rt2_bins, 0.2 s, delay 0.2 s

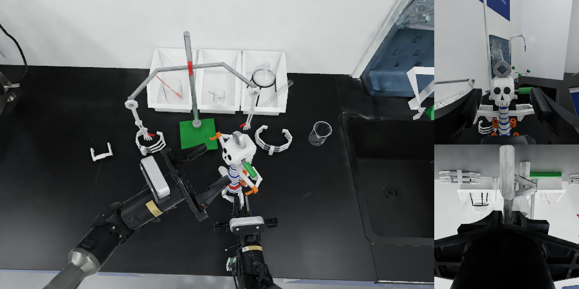R 397 -71 92, 97 13 -19, -13 99 0, 8. L 399 4 323, 52 -83 18, -85 -53 -3, 65. Camera 170 -13 839, 47 2 -88, 4 -100 0

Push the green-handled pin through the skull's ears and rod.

0 128 128 128 128 128 128 255 128 129 128 127 127 128 86
